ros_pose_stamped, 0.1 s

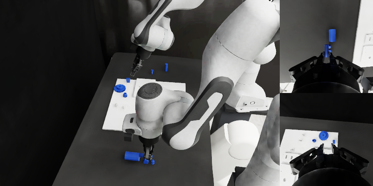R 540 -291 107, 41 12 -90, 15 -99 -6, 28. L 396 213 94, -1 -8 -100, -1 -100 8, 14. Camera 345 798 880, 11 -76 -64, -99 -15 0
right_pose: {position: {x: 0.5400, y: -0.2915, z: 0.1071}, orientation: {x: -0.973, y: -0.065, z: -0.216, w: 0.047}}
right_gripper: {position: 0.0284}
left_pose: {position: {x: 0.3962, y: 0.2133, z: 0.0940}, orientation: {x: 0.999, y: -0.004, z: -0.003, w: 0.040}}
left_gripper: {position: 0.0136}

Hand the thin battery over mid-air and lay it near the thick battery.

right_pose: {position: {x: 0.5509, y: -0.3147, z: 0.0823}, orientation: {x: -0.971, y: -0.059, z: -0.231, w: 0.016}}
left_pose: {position: {x: 0.3884, y: 0.2292, z: 0.0784}, orientation: {x: 1.000, y: 0.009, z: 0.001, w: 0.000}}
left_gripper: {position: 0.0000}
